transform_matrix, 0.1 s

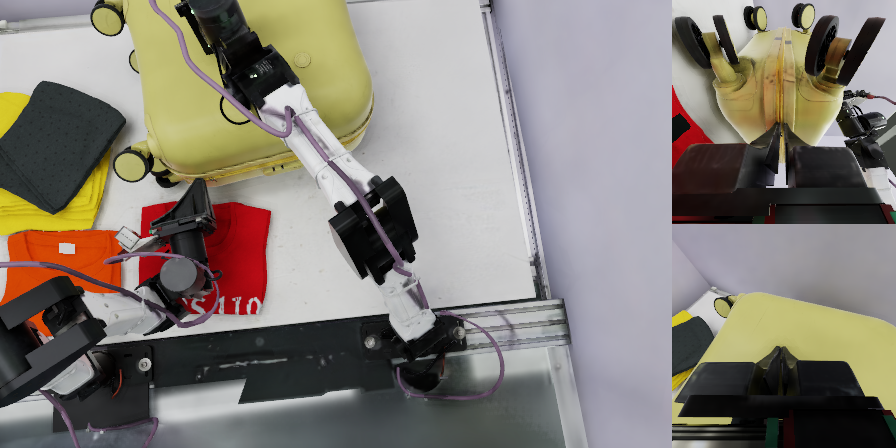R 567 9 253, 86 41 -29, 43 -90 1, 0. L 315 74 123, 99 16 -3, 3 2 100, 8. Camera 66 -159 885, 20 -2 -98, -10 -100 0
right matrix: 0.256 0.433 0.864 0.567 0.133 -0.901 0.412 0.009 0.957 0.009 -0.288 0.253; gripper: 0.000
left matrix: -0.164 0.029 0.986 0.315 0.986 0.016 0.164 0.074 -0.011 0.999 -0.031 0.123; gripper: 0.008

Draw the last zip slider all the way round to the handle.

right matrix: 0.291 0.377 0.879 0.572 0.123 -0.926 0.356 0.004 0.949 0.005 -0.316 0.245
left matrix: -0.180 0.025 0.983 0.324 0.984 -0.004 0.180 0.100 0.009 1.000 -0.024 0.124
